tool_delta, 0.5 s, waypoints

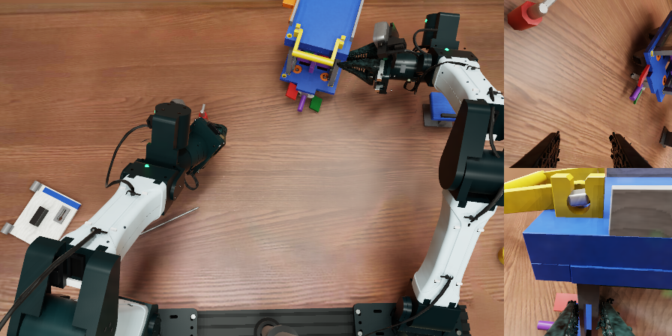R 192 757 492, -96 17 21, 22 0 98, 12. L -68 794 345, 43 67 61, 59 -72 37, 29. Camera 899, 0 95 33, 100 0 0

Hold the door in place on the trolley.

R500476509502501500489 L524463466510479528501
